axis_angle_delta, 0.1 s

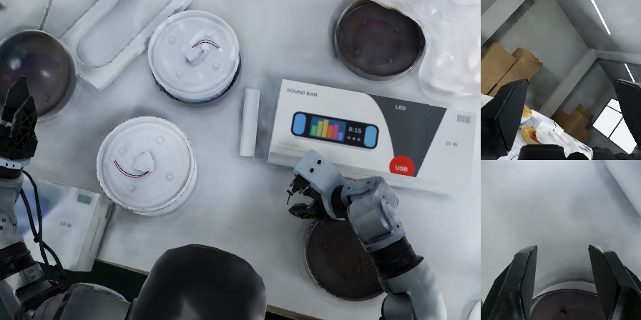R 251 -77 77, -7 52 -85, 85 -41 -32, 39. L 251 351 281, 84 -15 53, -49 -62 61, 69. Camera 105 -11 978, 20 6 -98, 30 -96 0

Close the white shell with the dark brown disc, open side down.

right position: 1.1 -3.5 0.6; rotation: -0.26 -0.55 -0.80 6.6; gripper: 3.2
left position: 0.0 0.0 0.0; rotation: -0.18 -0.59 -0.79 0.1; gripper: 7.0
